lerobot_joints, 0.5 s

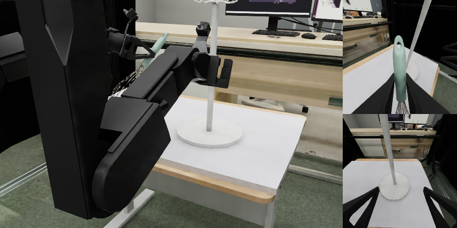R joints 2 5 -1 -112 -5 0 42, 441 -224 232, 92 1 -39, 1 -100 0, 99. L joints 27 -15 -32 87 36 -18 -35, 514 -3 253, 58 -74 -35, -76 -64 8, 23. Camera -291 -515 431, 82 45 -37, 48 -88 0
{"right_j1.pos": 2.0, "right_j2.pos": 4.7, "right_j3.pos": -0.8, "right_j4.pos": -111.9, "right_j5.pos": -5.3, "right_j6.pos": 0.3, "right_j7.pos": 42.5, "right_grip.pos": 99, "left_j1.pos": 27.3, "left_j2.pos": -15.4, "left_j3.pos": -31.8, "left_j4.pos": 87.0, "left_j5.pos": 36.3, "left_j6.pos": -17.6, "left_j7.pos": -35.3, "left_grip.pos": 23}

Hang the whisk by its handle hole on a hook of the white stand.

{"right_j1.pos": 2.0, "right_j2.pos": 4.7, "right_j3.pos": -0.8, "right_j4.pos": -111.9, "right_j5.pos": -5.3, "right_j6.pos": 0.3, "right_j7.pos": 42.5, "right_grip.pos": 99, "left_j1.pos": 26.7, "left_j2.pos": -15.9, "left_j3.pos": -29.2, "left_j4.pos": 89.6, "left_j5.pos": 36.7, "left_j6.pos": -25.7, "left_j7.pos": -17.6, "left_grip.pos": 0}
